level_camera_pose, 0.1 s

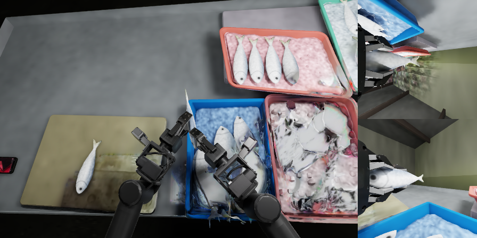R -35 759 301, -66 -1 75, -1 100 0, 51. L -54 759 362, 61 0 79, 0 -100 0, 52. Camera 959, -10 90 43, 99 11 0
R491690325434499575499600500051 L487690340561500579500400500052

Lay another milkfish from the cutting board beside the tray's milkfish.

R491690325434499575499600500046 L487690340561500579500400500050
